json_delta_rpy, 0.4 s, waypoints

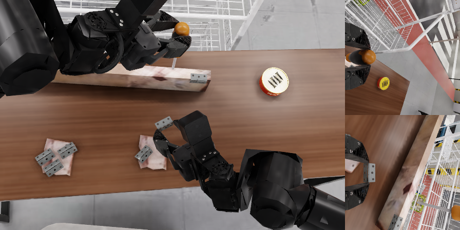R 392 -121 117, 65 29 -70, 43 -90 3, 40. L 520 -129 333, 42 -70 -57, -86 -51 0, 30. Camera 154 3 976, 30 -15 -94, -7 -99 14

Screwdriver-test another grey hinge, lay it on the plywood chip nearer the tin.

{"right": {"position": {"x": -34.8, "y": 0.4, "z": -28.7}, "rotation": {"roll": -1.9, "pitch": 7.1, "yaw": 17.0}, "grip": 0.29}, "left": {"position": {"x": -0.5, "y": -0.7, "z": 1.2}, "rotation": {"roll": 0.1, "pitch": 0.3, "yaw": 0.2}, "grip": 0.16}}
